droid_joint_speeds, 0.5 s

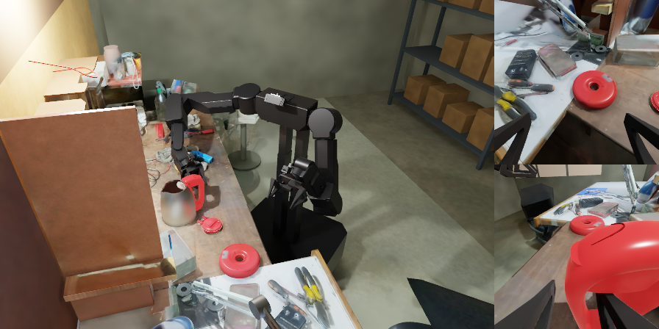R joints -74 60 102 -96 -68 27 -14, 546 -157 115, 35 91 -21, 93 -37 -5, 42. L joints 23 -17 0 129 17 4 -87, 551 238 210, 88 -7 -46, -12 -99 -7, 99. Torso joints 100. Base. Camera 1466 719 1077, -68 -47 -56, -57 82 0

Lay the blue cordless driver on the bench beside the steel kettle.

[0.03, -0.02, 0.00, 0.02, 0.01, 0.00, 0.00, 0.56, 0.00, 0.00, 0.00, 0.00, 0.00, 0.00, 0.00, 0.01, 0.000, 0.000, 0.000, 0.000]
